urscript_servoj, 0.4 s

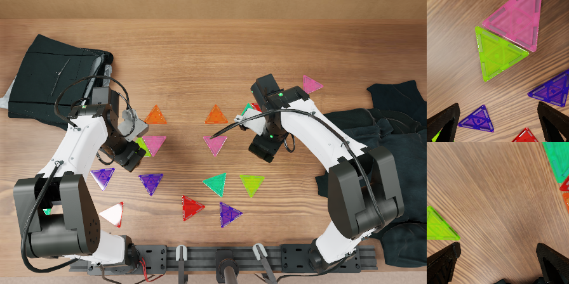R joints 23 105 73 -59 -1 -34, 300 -129 67, -3 -1 -100, 83 -56 -2, 85. L joints 3 97 60 -56 0 37, 272 269 58, -4 -1 -100, -55 -84 3, 85. Camera 26 28 899, 32 0 -95, -1 -100 0
servoj([0.3933, 1.8408, 1.2709, -1.0253, -0.0094, -0.5964]) # right
rq_move(20) # right
servoj([0.0600, 1.6866, 1.0492, -0.9757, -0.0034, 0.6541]) # left
rq_move(20) # left

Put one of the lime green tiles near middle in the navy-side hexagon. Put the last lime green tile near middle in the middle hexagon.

servoj([0.4557, 1.7553, 1.1711, -0.9954, -0.0048, -0.3760]) # right
rq_move(18) # right
servoj([0.2578, 1.6550, 1.0201, -0.9509, -0.0096, 0.8915]) # left
rq_move(18) # left
